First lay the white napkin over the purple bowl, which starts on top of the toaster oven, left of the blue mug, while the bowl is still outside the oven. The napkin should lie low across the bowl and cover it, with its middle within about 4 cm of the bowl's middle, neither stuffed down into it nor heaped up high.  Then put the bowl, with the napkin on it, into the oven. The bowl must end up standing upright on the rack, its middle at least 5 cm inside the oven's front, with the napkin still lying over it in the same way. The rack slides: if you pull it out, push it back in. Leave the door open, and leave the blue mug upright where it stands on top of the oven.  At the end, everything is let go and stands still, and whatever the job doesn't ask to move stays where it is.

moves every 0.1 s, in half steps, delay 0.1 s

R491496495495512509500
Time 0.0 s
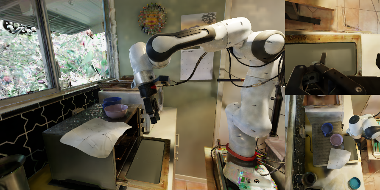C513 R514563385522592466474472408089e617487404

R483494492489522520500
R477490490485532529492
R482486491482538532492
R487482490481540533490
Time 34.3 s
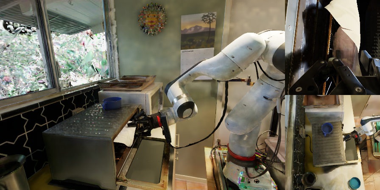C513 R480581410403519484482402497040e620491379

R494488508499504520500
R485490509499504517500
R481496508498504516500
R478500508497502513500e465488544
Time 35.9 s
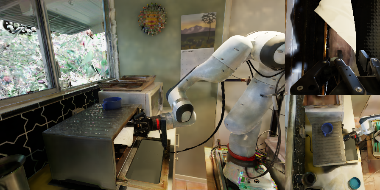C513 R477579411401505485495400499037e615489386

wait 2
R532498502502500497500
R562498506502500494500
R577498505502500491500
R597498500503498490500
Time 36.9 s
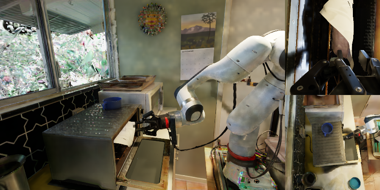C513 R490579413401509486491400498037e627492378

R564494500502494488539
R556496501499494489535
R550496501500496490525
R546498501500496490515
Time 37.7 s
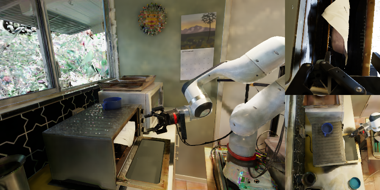C513 R500577414402514483487401496076e641497373

R530506498499498492500
R524506499499498492500
R521508499499500492500
R518508499499500494500
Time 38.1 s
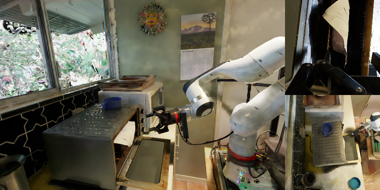C513 R502576414403515482486401496076e644498373

R518508499499500494500
R516506500
R511502499
R506500499
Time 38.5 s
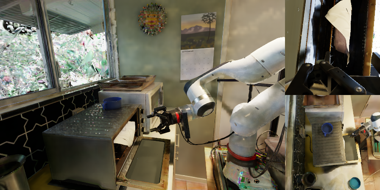C513 R503577413403517482484401496076e646499372

hold
hold
hold
hold
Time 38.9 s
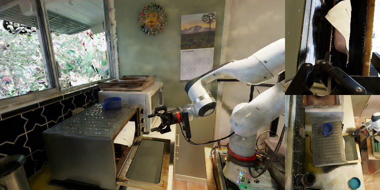C513 R504577413403517482483401496076e647500371

hold
hold
hold
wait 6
R497496500
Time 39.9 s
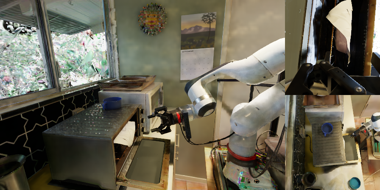C513 R504578413403517482483402497076e647499372

R497496500
R497496500
R497496500
hold
hold
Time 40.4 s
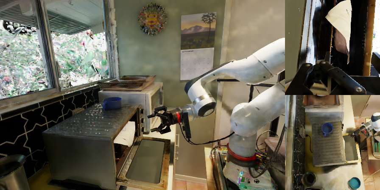C513 R504577413403517482483401497076e647499372

done
